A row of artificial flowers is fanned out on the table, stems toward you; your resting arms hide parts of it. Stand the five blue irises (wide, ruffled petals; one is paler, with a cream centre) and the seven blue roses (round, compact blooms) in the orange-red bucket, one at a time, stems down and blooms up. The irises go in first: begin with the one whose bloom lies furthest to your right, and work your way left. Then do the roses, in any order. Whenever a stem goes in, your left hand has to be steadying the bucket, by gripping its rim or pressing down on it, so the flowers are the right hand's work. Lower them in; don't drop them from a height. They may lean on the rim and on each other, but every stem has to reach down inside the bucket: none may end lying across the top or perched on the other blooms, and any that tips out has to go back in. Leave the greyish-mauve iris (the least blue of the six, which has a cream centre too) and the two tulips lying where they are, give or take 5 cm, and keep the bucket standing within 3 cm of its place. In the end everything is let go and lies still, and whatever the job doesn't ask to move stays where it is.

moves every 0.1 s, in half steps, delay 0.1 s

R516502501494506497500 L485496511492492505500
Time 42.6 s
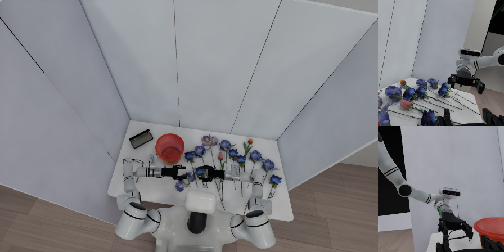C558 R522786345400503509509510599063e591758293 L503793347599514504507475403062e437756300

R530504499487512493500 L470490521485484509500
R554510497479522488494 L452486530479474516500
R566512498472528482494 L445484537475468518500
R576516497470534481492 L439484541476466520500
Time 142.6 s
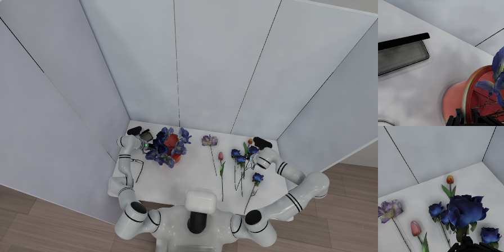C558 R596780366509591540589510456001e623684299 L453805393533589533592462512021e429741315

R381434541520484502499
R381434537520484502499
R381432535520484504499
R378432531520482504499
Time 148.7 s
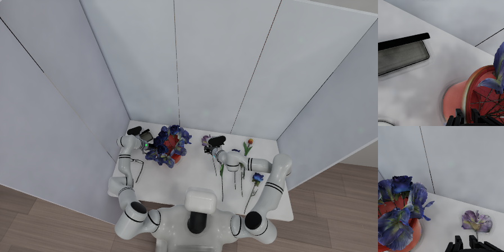C558 R539784385475576560596510527019e605699321 L453805393533589533592462512021e429741315

R617560464477514494500
R617560466475516494500
R616556468475518494500
R615558464473518494500
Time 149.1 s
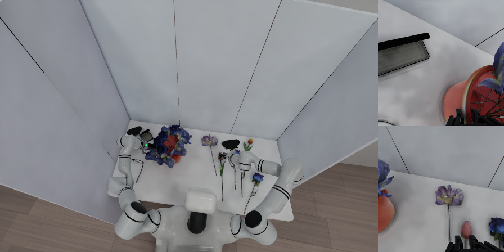C558 R563797378485586548598508516019e613697315 L453805393533589533592462512021e429741315

R613558464469520493500e520514480
R611558464467522493500e519532486
R602566455463524495500
R596568453463524493500
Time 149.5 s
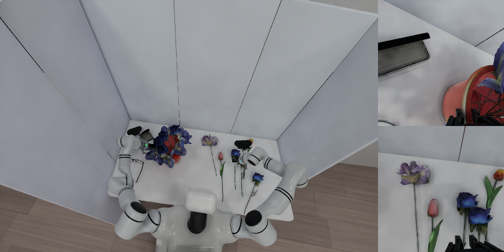C558 R587808371497596529600503502019e616699312 L453805393533589533592462512021e429741315

R560556469476516496500
R532548477486508499500e498550500
R509528487494502501500e502534496
R503512492
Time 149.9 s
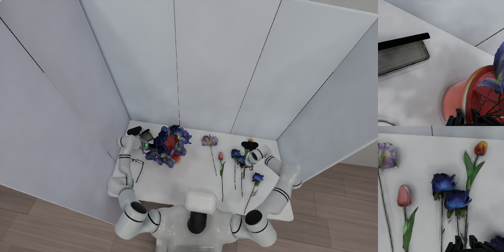C558 R599818366502599515600499492019e615707313 L453805393533589533592462512021e429741315

hold
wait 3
R497516514
R498534528
R495556531
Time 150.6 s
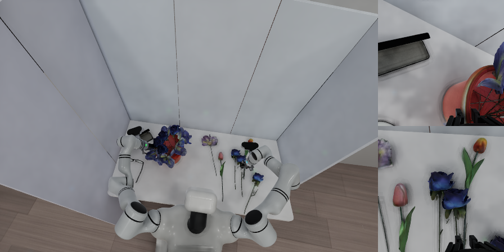C558 R601821367502599514600499492019e614711314 L453805393533589533592462512021e429741315

R490570529
R487568517
R488560505
R492546503
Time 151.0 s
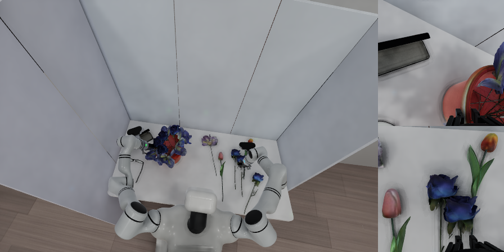C558 R600834372502599514600499492019e606722317 L453805393533589533592462512021e429741315

R494538503
R494522503500500502480
R496508498498500502480
R500500500500502502490
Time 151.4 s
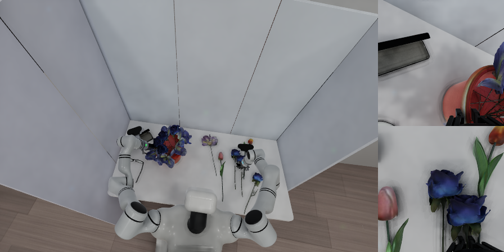C558 R600840373501599514600500492006e602727318 L453805393533589533592462512021e429741315

hold
hold
R506500501
R504474502
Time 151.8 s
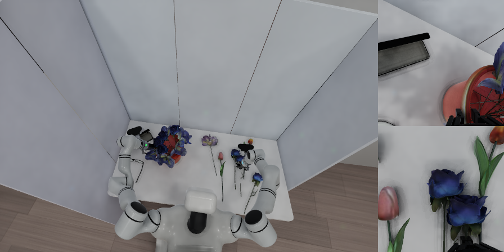C558 R599840373501599514600501492002e603726318 L453805393533589533592462512021e429741315

R502448500
R508408503
R510384505
R511388509
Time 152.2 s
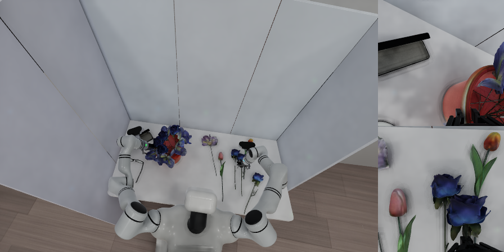C558 R598827372500599513600501491002e608718317 L453805393533589533592462512021e429741315

R509404507
R504446504
R502480504
hold
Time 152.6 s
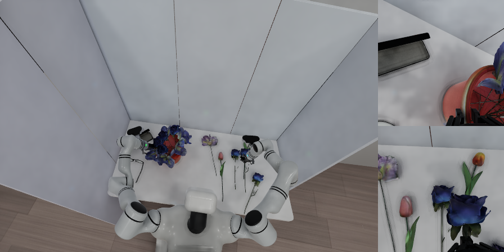C558 R600812373501599514600500491002e613707316 L453805393533589533592462512021e429741315

Re502508498
Re502508498
R500502496
hold
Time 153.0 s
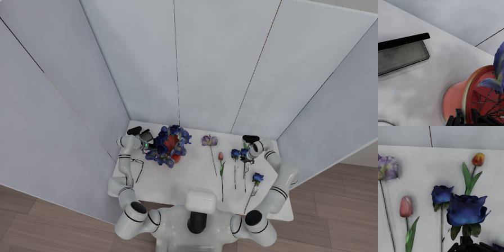C558 R600812373501599514600500491002e613708315 L453805393533589533592462512021e429741315

hold
hold
hold
hold
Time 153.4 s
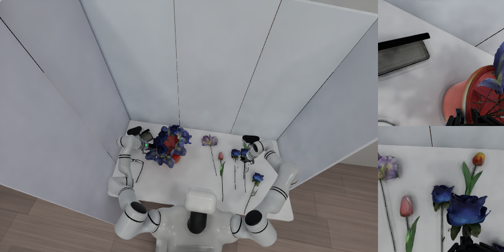C558 R600812373501599514600500491002e613707315 L453805393533589533592462512021e429741315

hold
R480476504504498500498
R463450509508496501498
R436424530520494504498
